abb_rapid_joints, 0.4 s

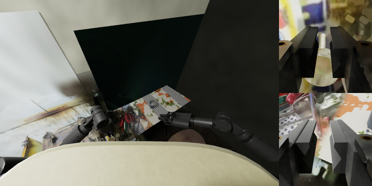R joints -78 41 56 -118 65 42 -22, 459 -159 148, 44 69 -58, 85 -53 0, 14. L joints -98 -94 142 -107 -4 115 -78, 381 218 15, 0 -1 -100, 42 -91 0, 13. Torso joints 265. Base. Camera 115 -1 771, 68 0 -73, 0 -100 0
T_ROB_R: MoveAbsJ [-77.9,40.7,55.9,-118.1,65.2,42.4,-22.1], vmax, fine, tool0;
T_ROB_R: g_MoveTo 13.7;
T_ROB_L: MoveAbsJ [-98.3,-94.4,141.7,-106.7,-4.5,115.0,-78.2], vmax, fine, tool0;
T_ROB_L: g_MoveTo 12.5;
Set_torso [265.3];
Set_base [0.0,0.0,0.0];

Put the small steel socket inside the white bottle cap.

T_ROB_R: g_MoveTo 14.5;
T_ROB_L: MoveAbsJ [-98.1,-94.1,141.5,-106.9,-4.6,114.5,-77.9], vmax, fine, tool0;
T_ROB_L: g_MoveTo 11.9;
Set_base [-0.1,0.2,-0.2];
